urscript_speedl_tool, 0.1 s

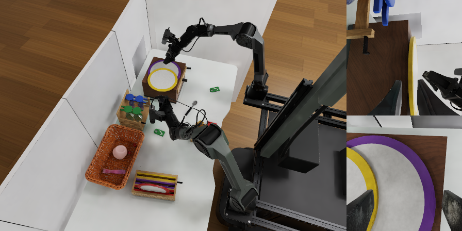R -37 932 938, -59 81 -6, 15 18 97, 68. L -63 960 679, -35 14 93, 3 -99 16, 17. Camera 1107, 0 85 52, 100 0 0

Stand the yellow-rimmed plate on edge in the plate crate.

speedl(in_tool([0.000, 0.000, 0.000, 0.00, 0.00, 0.00]), a=5) # right
rq_move(83) # right
speedl(in_tool([-0.022, -0.007, 0.029, -0.15, -0.07, -0.09]), a=5) # left
rq_move(212) # left
